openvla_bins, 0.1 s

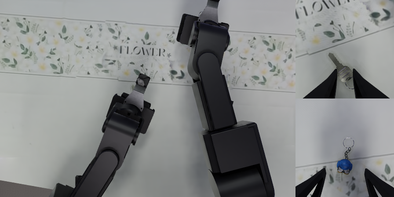R 136 -179 760, 5 -34 94, 97 22 3, 68. L -29 8 761, 15 -34 93, 92 38 -1, 27. Camera 778, 2 -8 -100

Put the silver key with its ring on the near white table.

128 128 128 128 128 128 170 128 128 129 129 127 129 61
